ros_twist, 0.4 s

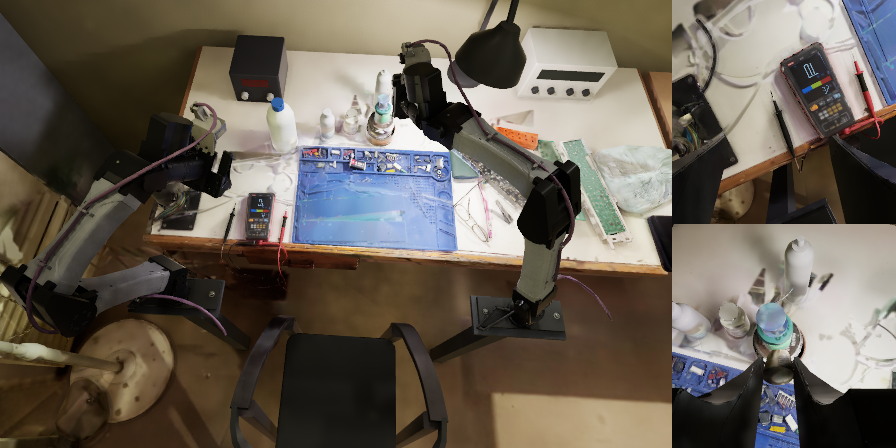R 469 -95 230, 88 25 -42, 27 -96 -1, 22. L 224 325 212, 61 -28 -74, -42 -91 0, 75. Camera -238 25 984, 42 2 -91, 6 -100 1

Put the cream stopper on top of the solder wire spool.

right_twist: {linear: {x: 0.001, y: -0.001, z: -0.001}, angular: {x: 0.00, y: 0.00, z: 0.00}}
right_gripper: {position: 0.011}
left_twist: {linear: {x: 0.000, y: 0.000, z: 0.000}, angular: {x: 0.00, y: 0.00, z: 0.00}}
left_gripper: {position: 0.075}
